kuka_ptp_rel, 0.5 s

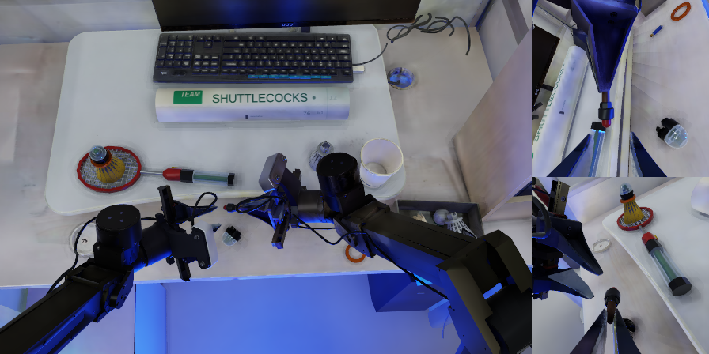R joints 28 102 52 23 -47 -3, 333 25 123, 16 93 -33, 90 -28 -34, 7. L joints -17 79 30 24 35 68, 320 90 116, 50 -78 -38, -71 -12 -69, 33. Camera 14 5 909, 43 -2 -90, -5 -100 -1

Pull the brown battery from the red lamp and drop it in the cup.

R: PTP_REL {A1 0.04, A2 -0.02, A3 -0.07, A4 0.09, A5 0.20, A6 0.10}
R: GRIP(0.0)
L: PTP_REL {A1 -0.18, A2 0.15, A3 -0.08, A4 0.26, A5 -0.19, A6 -0.10}
L: GRIP(32.2)
